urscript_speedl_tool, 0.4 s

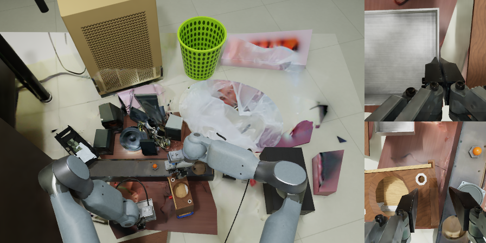R -52 1212 380, -30 95 -8, -27 0 96, 40. L -208 1389 192, 10 99 3, 24 1 -97, 2. Camera 1528, -1 88 48, 100 2 0

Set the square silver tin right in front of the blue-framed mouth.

speedl(in_tool([-0.001, 0.000, -0.062, 0.00, 0.00, 0.00]), a=5) # right
rq_move(154) # right
speedl(in_tool([-0.004, -0.003, 0.001, 0.00, 0.00, -0.01]), a=5) # left
rq_move(255) # left
